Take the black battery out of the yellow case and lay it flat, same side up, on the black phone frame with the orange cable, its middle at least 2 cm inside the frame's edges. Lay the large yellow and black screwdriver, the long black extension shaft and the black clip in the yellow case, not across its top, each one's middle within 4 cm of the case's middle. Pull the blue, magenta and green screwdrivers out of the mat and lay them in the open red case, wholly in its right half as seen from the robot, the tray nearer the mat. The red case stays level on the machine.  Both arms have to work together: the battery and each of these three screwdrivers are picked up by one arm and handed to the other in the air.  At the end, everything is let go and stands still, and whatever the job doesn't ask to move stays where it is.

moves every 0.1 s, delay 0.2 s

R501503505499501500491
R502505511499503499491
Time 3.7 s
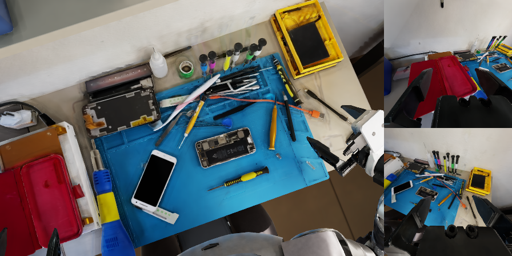C580 R560673285445559559575504566081e581671228 L433677239504528596600494498082e469685185

R503507514498504498494
R505508515498504498500
R505509515498504498500
R505509515498504498500e504495506
R505508515499504497500e504495506
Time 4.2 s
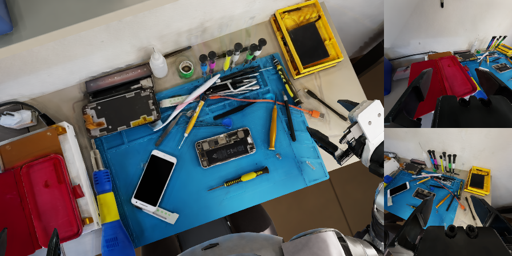C580 R560676290447560560577505563073e581671231 L433677239504528596600494498082e469685185

R502507514498503499500
R502507516499503499500
R503507516498503498500
R503507512498503498500
R504506513499504497500
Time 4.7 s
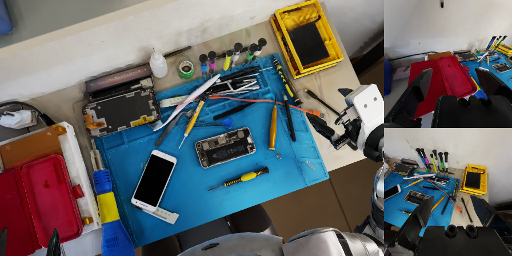C580 R561679296452563561581505559073e582671235 L433677239504528596600494498082e469685185

R505507514499504498500
R505507516499504498500
R506507516499504497500
R505506516499504497500
R505506516499504497500
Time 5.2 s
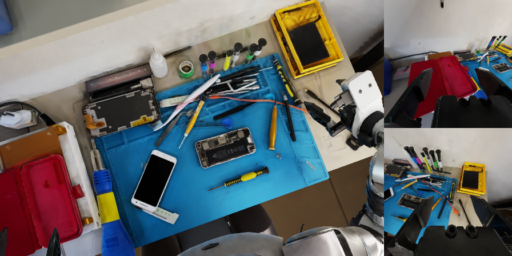C580 R562683302455565561583506555073e581671239 L433677239504528596600494498082e469685185

R505506516499504497500
R505506516499504497500
R505506516499504497500
R505507516499504497500
R505507516500503497500
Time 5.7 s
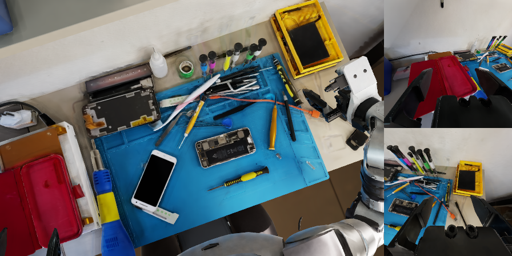C580 R563686308460568561586505550073e579671244 L433677239504528596600494498082e469685185

R506507516500503497500
R505506516500503497500
R505506516500504498500
R504506516500504498500
R504506516500503498500
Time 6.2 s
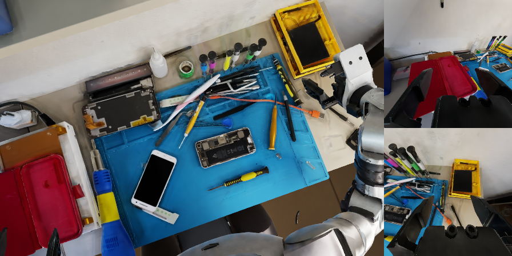C580 R564690314465571561589505546073e577671249 L433677239504528596600494498082e469685185

R504507516500503497500
R504507515500502497500
R504506514500502498500
R503506513500502498500
R503504513
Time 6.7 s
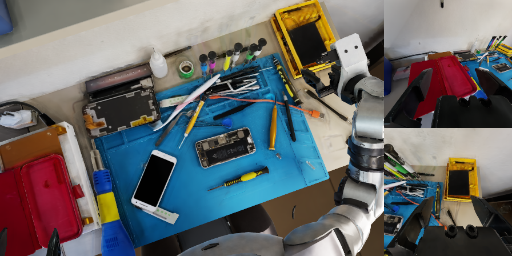C580 R565695320469573561591504541073e575671253 L433677239504528596600494498082e469685185

R502503512501502498500
R502502511
R502502511
R502501510502501498500
R501500510
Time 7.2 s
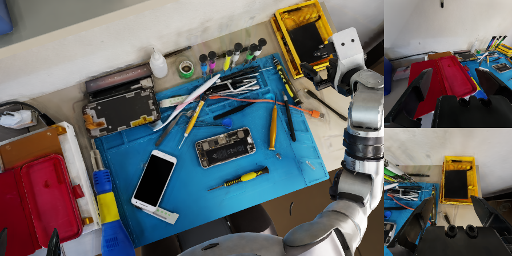C580 R566699324472574560592504539073e573671256 L433677239504528596600494498082e469685185

R500499509
R500498509502501499500
R500497507
R500496507
R500496507
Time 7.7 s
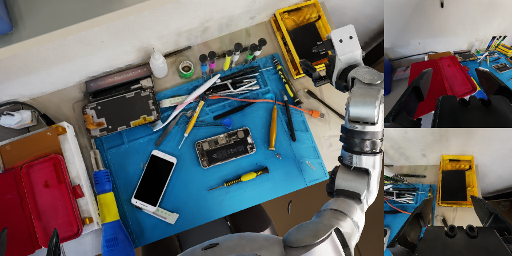C580 R566701326473575561593503537073e571671258 L433677239504528596600494498082e469685185

R500496508
R500497508
R499497508502500499500
R499497508
R499497507
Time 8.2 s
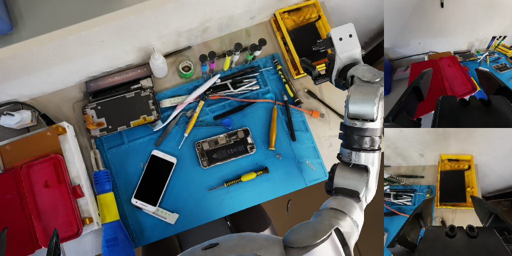C580 R567702327474575561593503536073e571671258 L433677239504528596600494498082e469685185

R500497507502500498500
R500496508
R499496508
R499497508
R499496507
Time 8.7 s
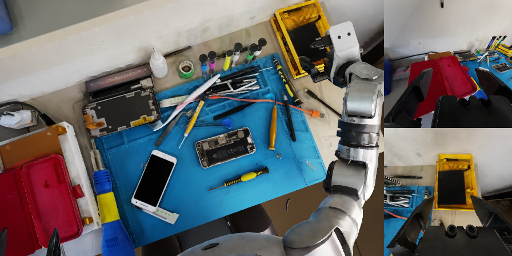C580 R567704329475576560593503535073e570670260 L433677239504528596600494498082e469685185

R499495506
R499494505
R498493506
R498493505
R498493505
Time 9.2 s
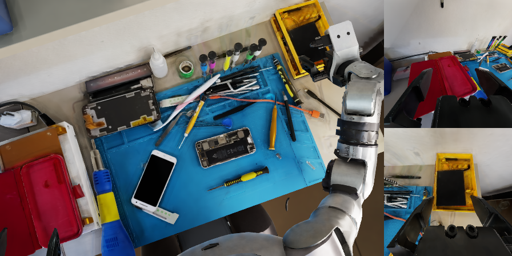C580 R567704329475576560594503535073e569670260 L433677239504528596600494498082e469685185

R499494504
R499495503
R500497502
R501498501
hold
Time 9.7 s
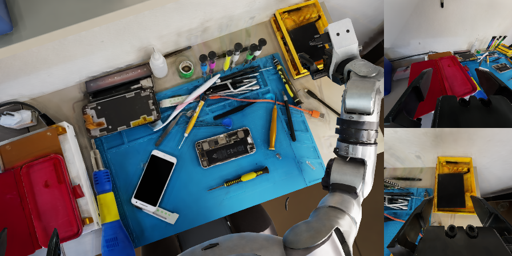C580 R567703330475575562593502536073e569670261 L433677239504528596600494498082e469685185

hold
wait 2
R497500504499501504500
R494499507499501507500
R492499510499501511500
R491499511499501513500
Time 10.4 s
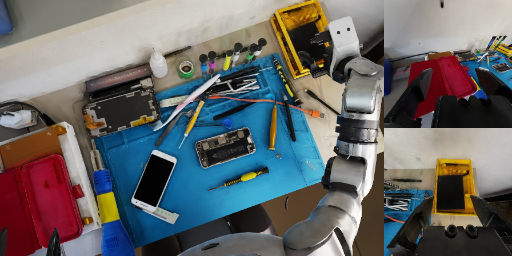C580 R566702332474574562593503536073e569669262 L433677239504528596600494498082e469685185

R490500512499500514500
R490503511499500514500
R493508506499500509500
R496512502499500506500
R497513500
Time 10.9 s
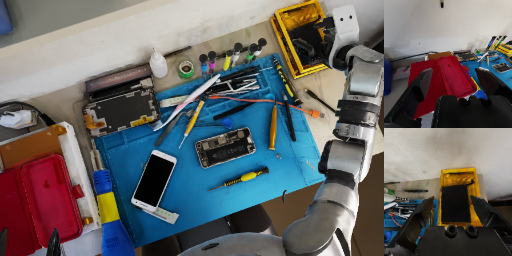C580 R563702337463570561592518535073e566665267 L433677239504528596600494498082e469685185

R496513500
R498509500
R500507500
R502508498
R502509497
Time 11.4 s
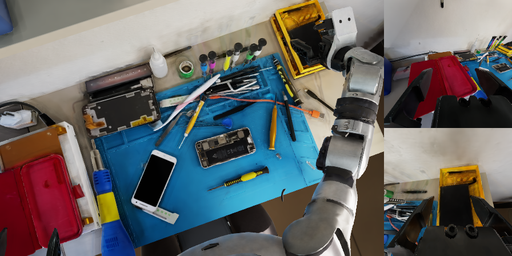C580 R563705338461568562591521535072e565664269 L433677239504528596600494498082e469685185

R503506499
R503503500
R502502499
R499502499
hold
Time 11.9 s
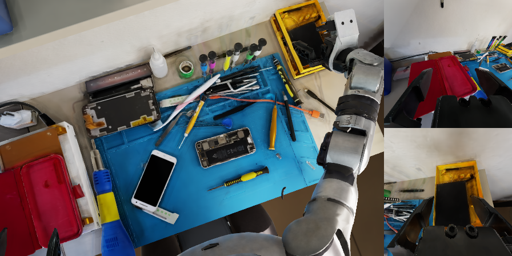C580 R564707338461569561591522534072e565662270 L433677239504528596600494498082e469685185

hold
R499496500
R499492500
R501489498500500498500
R502489496500500497500
R502491495501500496500
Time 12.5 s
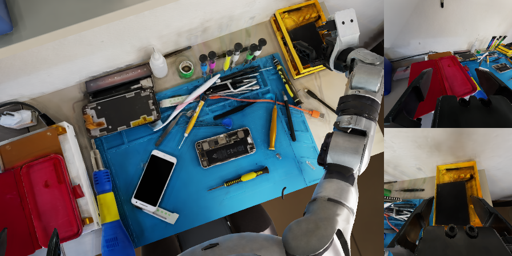C580 R565706337461569561591521534072e565662269 L433677239504528596600494498082e469685185

R501494495501500496500
R502497495501500495500
R502497495501500496500
R500498497
R500498497500500498500
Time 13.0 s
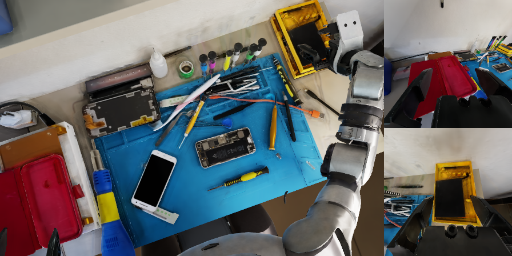C580 R567704335467572561593514535072e568666266 L433677239504528596600494498082e469685185

R501499497500500498500
R502500495
R502500495500500497500
R502499496
R502499497500500498500
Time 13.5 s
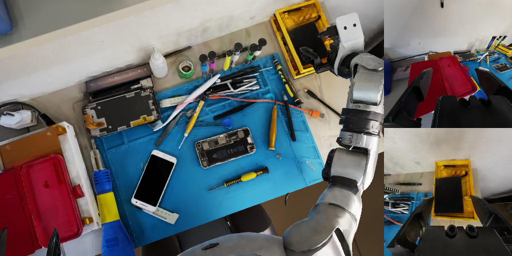C580 R568704333469573561593510535072e569667264 L433677239504528596600494498082e469685185

R502500496500500498500
R503500495500500497500
R503500496500500497500
R503500496500500497500
R503500496500500497500
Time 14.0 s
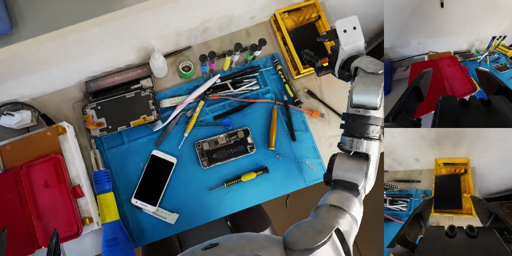C580 R568703332472574561593506536072e570668262 L433677239504528596600494498082e469685185

R504500496500501497500
R504500496500501497500
R504501497
R502501498
R502501498
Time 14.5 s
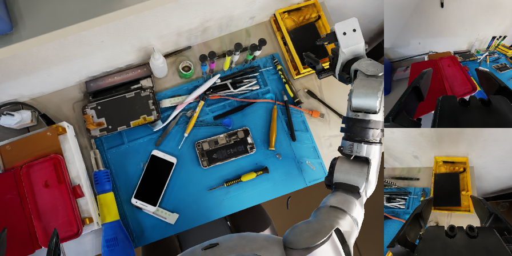C580 R569703331474575561593502536072e570669261 L433677239504528596600494498082e469685185

R501501498
R501501499
hold
hold
hold
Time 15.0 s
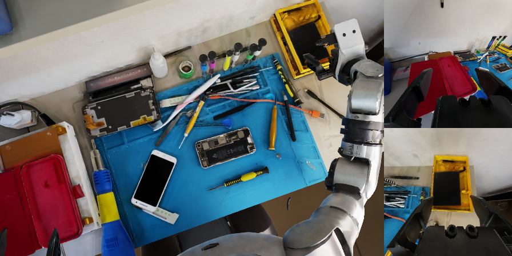C580 R570703330475575561593502536072e570669260 L433677239504528596600494498082e469685185

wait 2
R497500503500500503500
R493499506500500506500
R490499509500500508500
R488499509500500508500
R489500507500500508500
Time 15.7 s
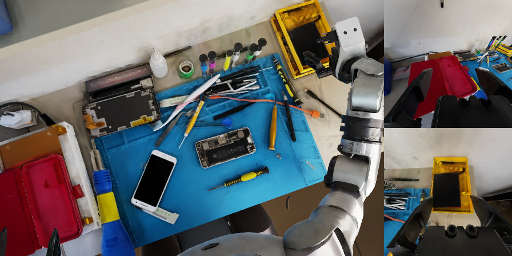C580 R569703332474574562594505535072e570669262 L433677239504528596600494498082e469685185

R490500506500499507500
R491499506500499507500
R490498506500499507500
R492498506500500506500
R493499505501500505500
